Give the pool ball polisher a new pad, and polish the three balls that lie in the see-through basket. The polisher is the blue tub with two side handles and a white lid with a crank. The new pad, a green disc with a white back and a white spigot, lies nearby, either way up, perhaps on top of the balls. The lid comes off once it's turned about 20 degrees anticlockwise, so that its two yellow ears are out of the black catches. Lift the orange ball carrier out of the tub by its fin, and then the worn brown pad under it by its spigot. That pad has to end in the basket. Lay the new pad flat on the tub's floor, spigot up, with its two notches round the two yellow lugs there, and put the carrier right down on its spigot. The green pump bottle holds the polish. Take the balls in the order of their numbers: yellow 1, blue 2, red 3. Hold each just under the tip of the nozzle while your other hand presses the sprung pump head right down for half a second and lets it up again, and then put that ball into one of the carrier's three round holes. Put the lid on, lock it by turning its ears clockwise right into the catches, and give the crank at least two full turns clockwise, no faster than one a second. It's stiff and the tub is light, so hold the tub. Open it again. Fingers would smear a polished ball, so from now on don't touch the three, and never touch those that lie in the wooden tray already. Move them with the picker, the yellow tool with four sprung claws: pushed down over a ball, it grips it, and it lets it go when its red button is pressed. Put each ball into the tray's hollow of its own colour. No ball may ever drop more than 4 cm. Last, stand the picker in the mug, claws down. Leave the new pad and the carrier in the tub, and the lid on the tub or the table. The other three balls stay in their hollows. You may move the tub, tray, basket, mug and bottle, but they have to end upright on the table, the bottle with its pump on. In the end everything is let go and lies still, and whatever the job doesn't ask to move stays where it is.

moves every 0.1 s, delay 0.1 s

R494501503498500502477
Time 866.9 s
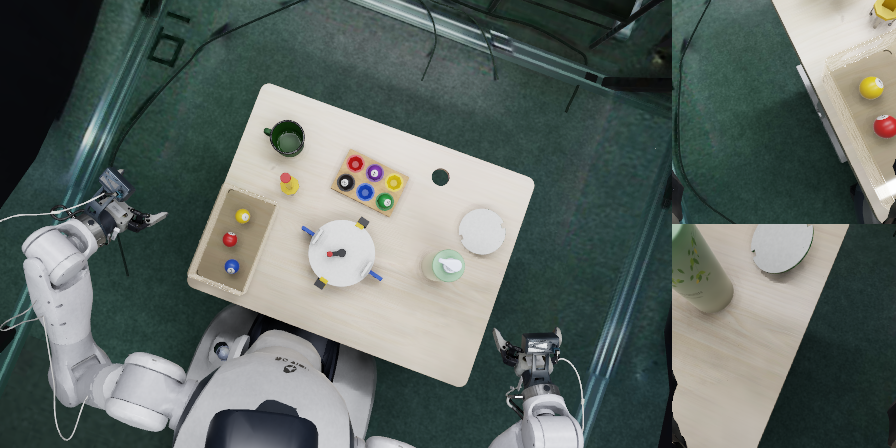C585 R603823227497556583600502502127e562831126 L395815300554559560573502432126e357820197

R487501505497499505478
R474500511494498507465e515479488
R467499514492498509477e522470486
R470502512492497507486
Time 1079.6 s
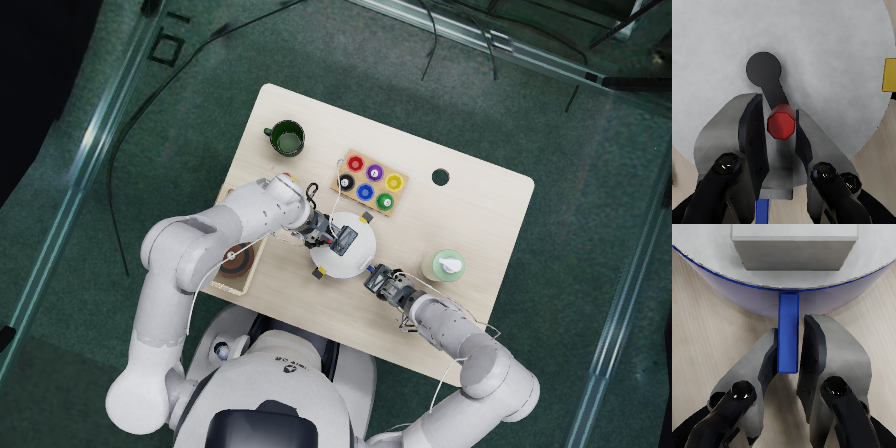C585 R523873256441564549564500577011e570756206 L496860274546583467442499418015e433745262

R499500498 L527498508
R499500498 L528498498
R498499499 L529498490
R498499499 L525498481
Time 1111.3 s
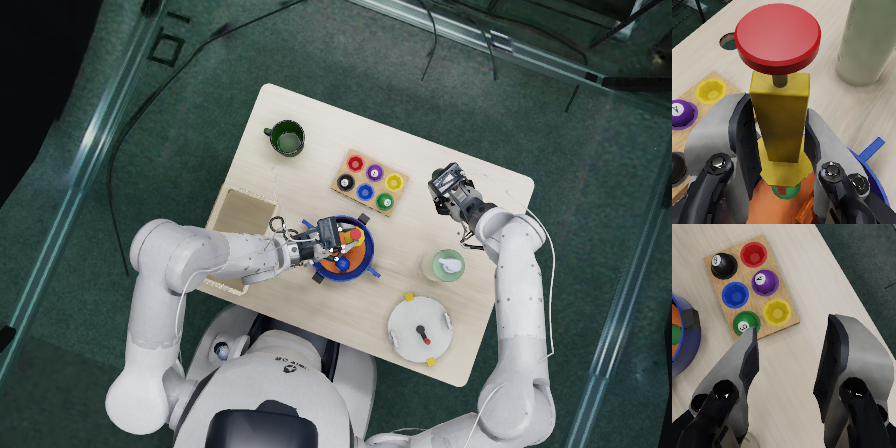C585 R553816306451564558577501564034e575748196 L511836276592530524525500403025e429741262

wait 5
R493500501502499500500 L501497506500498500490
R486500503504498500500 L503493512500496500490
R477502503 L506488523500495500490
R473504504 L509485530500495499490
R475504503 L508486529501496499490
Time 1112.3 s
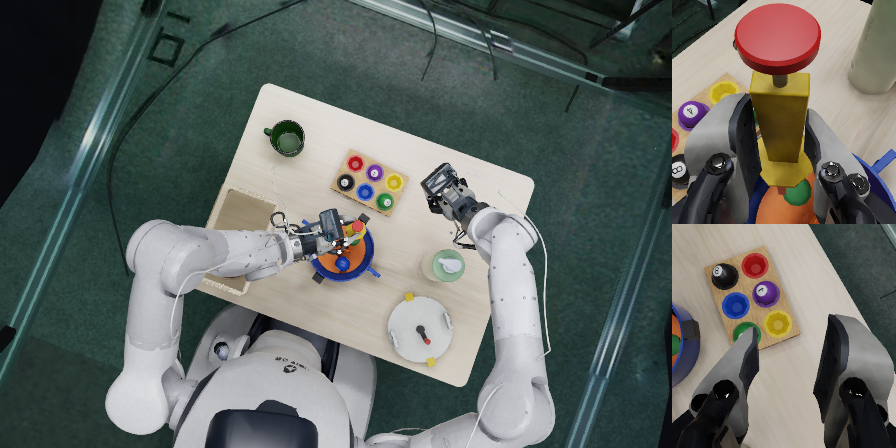C585 R548816308450562560576498565034e575748196 L512833283591531529530499405025e428740261

R483504502498500500500 L510490528501497500490
R489504502 L513492532500497500490e495504504
R491504502497501500500e498503504 L514491533501496499490e495507505
R495503501 L516496532500496499490
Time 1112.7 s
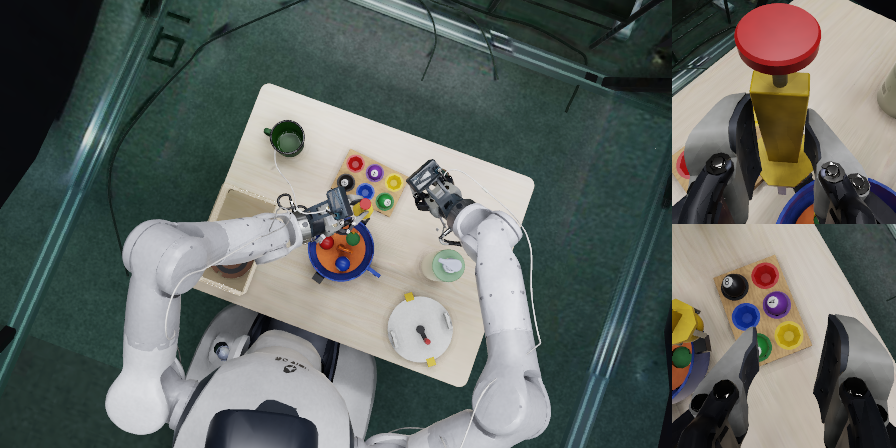C585 R542818309450564559576499565034e573747198 L517829295589531533535500406025e427740261

R497501501 L519502530500497500490
L520503529501497500490
L522509525
L525515522500498500490
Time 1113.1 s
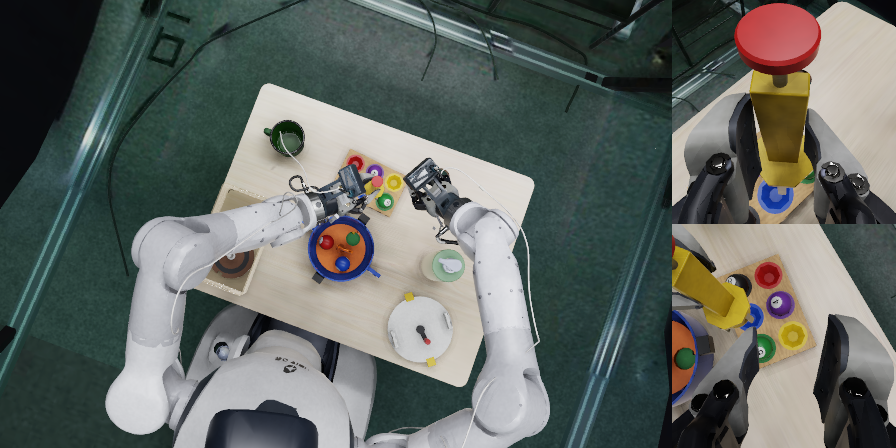C585 R541818309450564559576500565034e573748199 L524829307587531538539500408025e429744263

L523516519500497500490
L521517512
L518517507
L514517504
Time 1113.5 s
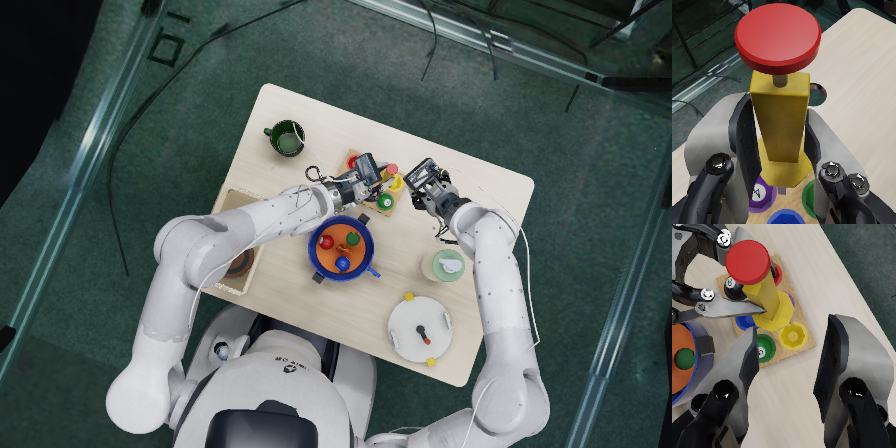C585 R541818309450564559576500564034e573748199 L532834314586530540542501409025e435753264

L511514503499499500490
L509511502e516510495
L507508500e516505494
L505507500
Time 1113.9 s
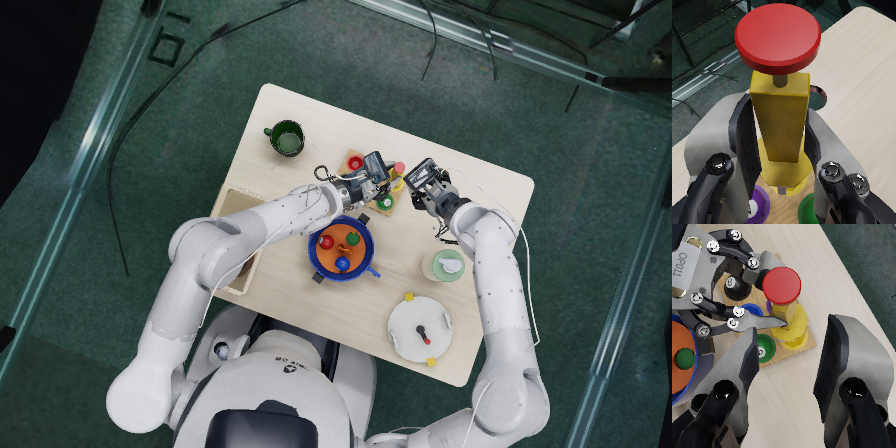C585 R541818309450564559576500564034e573748199 L537839315586531541543499410025e440758263

L503507502
L503508500
L503507499
L503507499
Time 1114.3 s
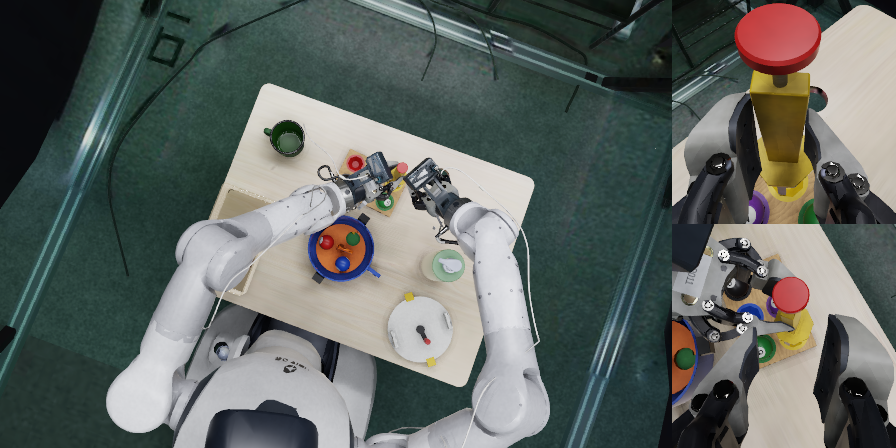C585 R541818309450564559576500564034e573748199 L538841315586531541543500410025e443760262

L503507500e510505495
L503507499e510504495
L502504499
hold
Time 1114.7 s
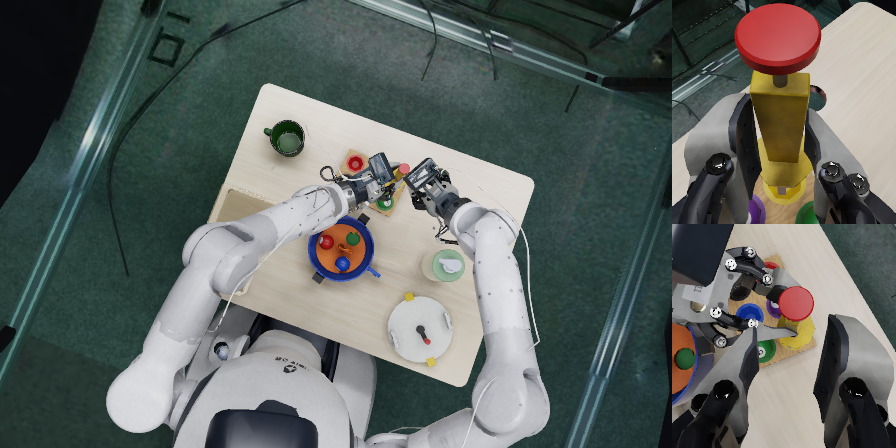C585 R541818309450564559576500564034e573748199 L539843315586531541543500410025e445762261

hold
L499502499
L499502499
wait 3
R499501501500500500492 L500504500
R498503503500500500492 L501506500
R495506507500500500487 L501510500
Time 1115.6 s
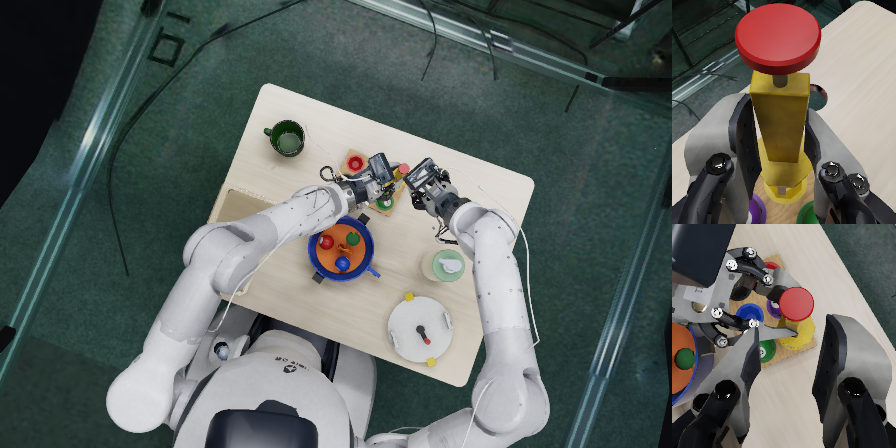C585 R541819309450564558576500564030e573748199 L539844315586531541543500410025e445763261

R493508510500500500491 L502512500
R491510511501500500486 L501514500500500499490
R492510511501500500491 L501513500
R492511511500499500490 L500510500
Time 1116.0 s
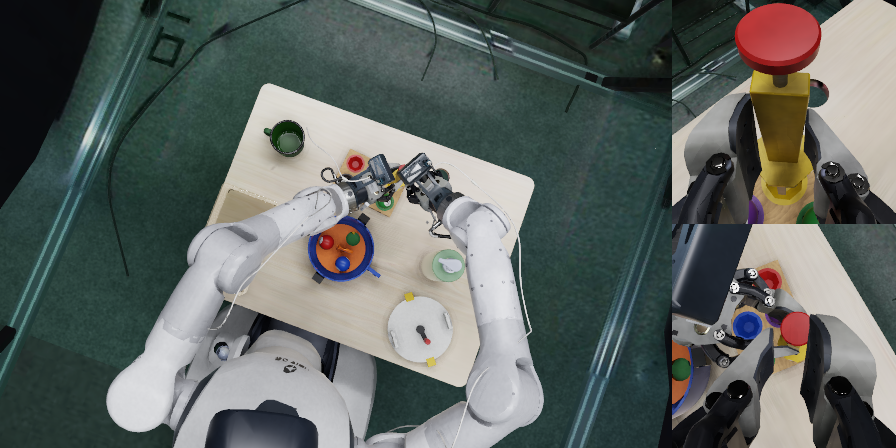C585 R538822313450564559576500564014e571751203 L540848316586530541543499410025e446767261

R492510512500500500494 L500507500
R492511512500500500491 L501503500
R492511511
R494512508
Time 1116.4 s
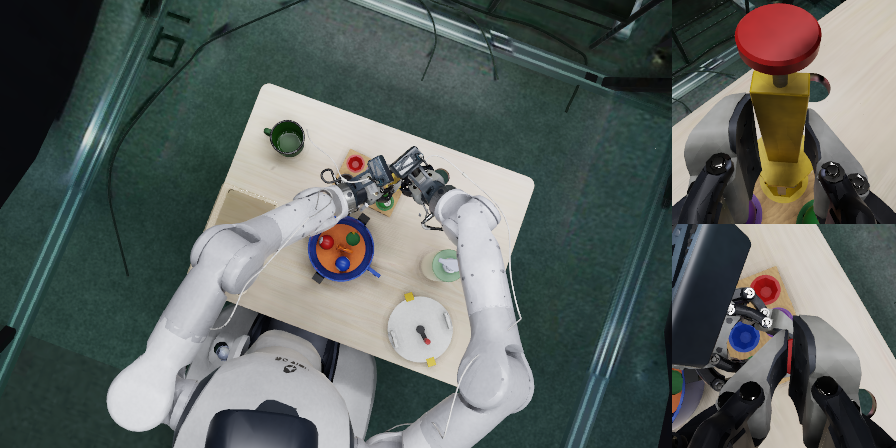C585 R535827317450565558576500565000e568754208 L540851315586530541543499410025e447769260

R496512505
R499512502
R500511501
R501510500
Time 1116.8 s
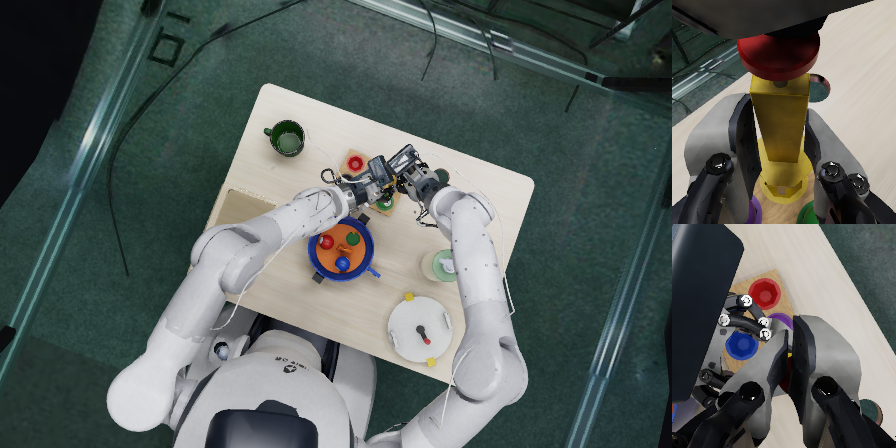C585 R533831319450564558576500565000e567757210 L540851315586530541543499410025e447769260

R501509500
R502508500
R502508500
R502507499
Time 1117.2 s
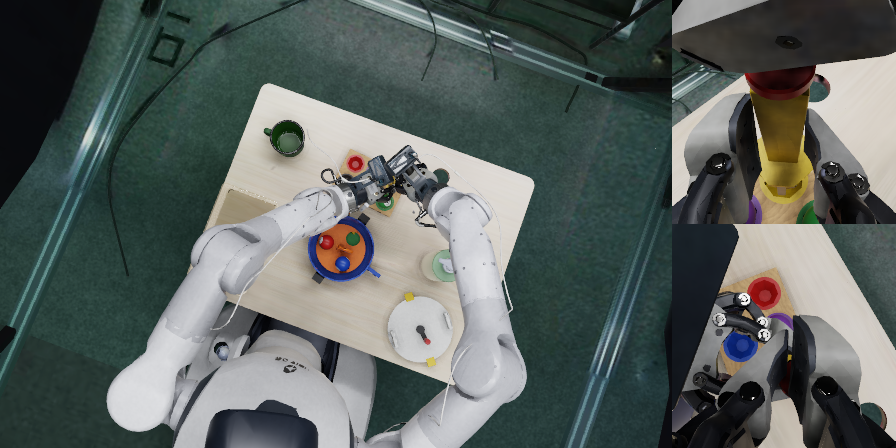C585 R533834319450564558576500565000e567758211 L540851315586530541543499410025e447769260

R502508499 Le505498497
R503508499 Le505498497
R503507498
R503505499e496497502 L500497501
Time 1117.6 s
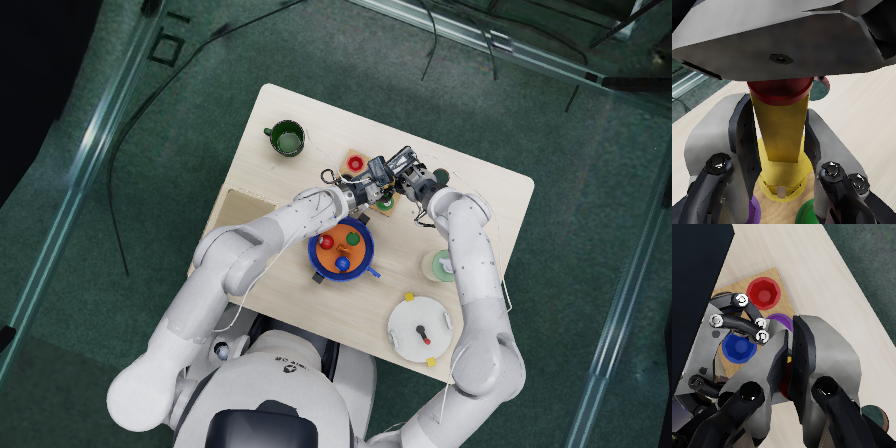C585 R532835319450564559576500565000e566759211 L540851315586531541543499410025e448769260

R503504498e496497502 L500497501
R504504498 L501497501
R504504498 L501497501
R504504498 L501497501
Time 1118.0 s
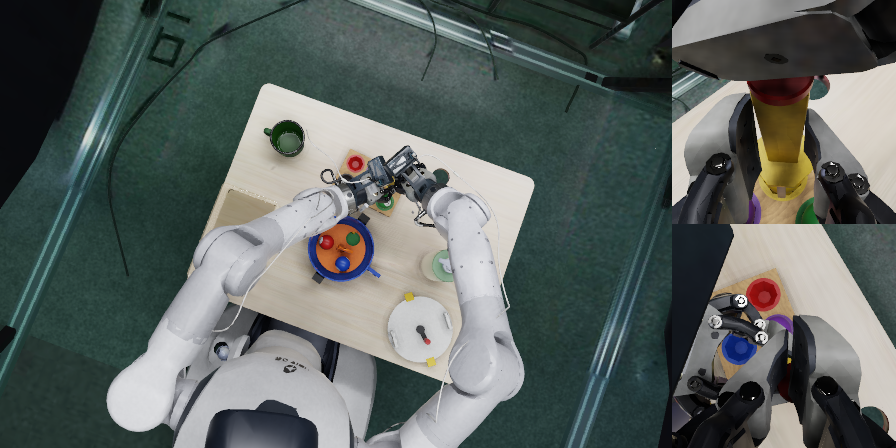C585 R532835319450563559576500565000e565758212 L539851315586531540543499410025e448769260

R504504498 L501497501
R504504498 L501497501
R503504498 L500497502
R503504498 L500497501
R503502498 L500495501
R503499498 L501492501
R503494498 L501486502
R504490497 L501482502
R505483495 L501480502
